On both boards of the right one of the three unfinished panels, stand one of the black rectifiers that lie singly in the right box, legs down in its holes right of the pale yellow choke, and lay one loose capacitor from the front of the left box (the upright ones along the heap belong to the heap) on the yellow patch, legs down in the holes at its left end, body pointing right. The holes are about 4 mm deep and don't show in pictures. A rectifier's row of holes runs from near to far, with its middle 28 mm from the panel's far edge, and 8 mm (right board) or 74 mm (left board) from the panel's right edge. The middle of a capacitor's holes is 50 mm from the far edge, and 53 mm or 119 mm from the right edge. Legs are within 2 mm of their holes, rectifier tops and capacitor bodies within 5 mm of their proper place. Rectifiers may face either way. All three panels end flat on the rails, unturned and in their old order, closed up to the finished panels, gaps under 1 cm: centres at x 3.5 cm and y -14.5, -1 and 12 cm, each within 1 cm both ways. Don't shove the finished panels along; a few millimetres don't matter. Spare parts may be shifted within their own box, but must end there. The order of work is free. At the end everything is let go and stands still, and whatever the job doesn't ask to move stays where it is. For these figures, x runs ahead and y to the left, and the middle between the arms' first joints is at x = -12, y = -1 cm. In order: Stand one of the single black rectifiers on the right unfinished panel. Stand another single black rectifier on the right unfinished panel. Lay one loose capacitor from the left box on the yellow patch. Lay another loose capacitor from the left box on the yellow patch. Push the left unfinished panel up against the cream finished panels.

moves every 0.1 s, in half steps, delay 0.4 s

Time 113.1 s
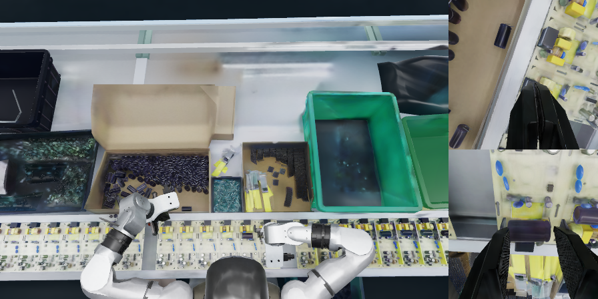C567 R538732276501599511400502492035e581672265 L457726285534594501538487408000e433671243

L470506468508498501500
L478506474506500501500
L479506479506500501500
L481506482
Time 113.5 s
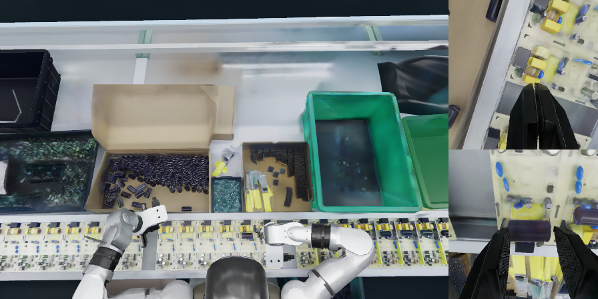C567 R538732276501599511400502492035e581672265 L451728279534594506536493407000e433668234

L481506482504498502500
L481506485
L481506485
L482506486501498504500
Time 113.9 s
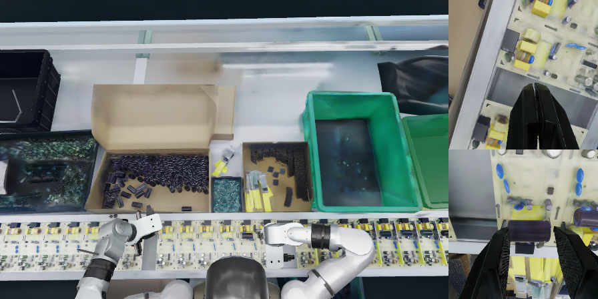C567 R538732276501599511400502492035e581672265 L449728275535593509535496406000e434666229

Re497490500 L479506486
Re497490500 L481506489
L487506493
L486506495
